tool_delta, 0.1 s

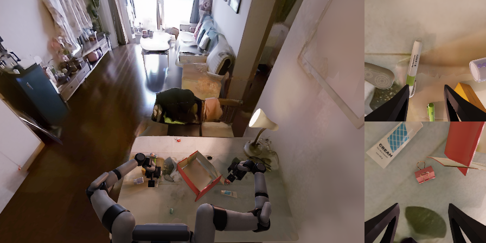R 374 1072 547, -13 99 6, -70 -14 70, 59. L -181 1112 546, -2 100 0, -100 -2 -2, 41. Camera 1207, 1 71 71, 100 -2 0

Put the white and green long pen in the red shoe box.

R500505497499499499501 L486482514501499521501
